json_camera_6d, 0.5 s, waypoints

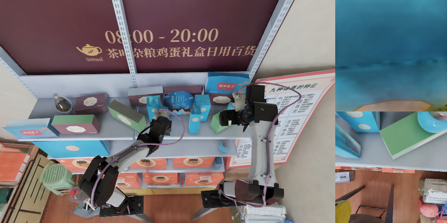R 296 33 792, -2 13 99, 100 -8 3, 94. L -25 51 955, 14 -41 90, 99 9 -11, 45. Camera 1244, -2 -56 -83
{"right": {"position": [0.296, 0.033, 0.792], "rotation": [-0.081, -0.989, 0.124, 0.997, -0.079, 0.028], "gripper": 0.094}, "left": {"position": [-0.025, 0.051, 0.955], "rotation": [0.037, -0.907, -0.419, 0.989, 0.092, -0.112], "gripper": 0.045}}

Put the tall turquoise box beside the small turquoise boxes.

{"right": {"position": [0.296, 0.033, 0.792], "rotation": [-0.081, -0.989, 0.124, 0.997, -0.078, 0.028], "gripper": 0.094}, "left": {"position": [-0.028, 0.054, 0.971], "rotation": [0.024, -0.899, -0.438, 0.995, 0.062, -0.074], "gripper": 0.029}}
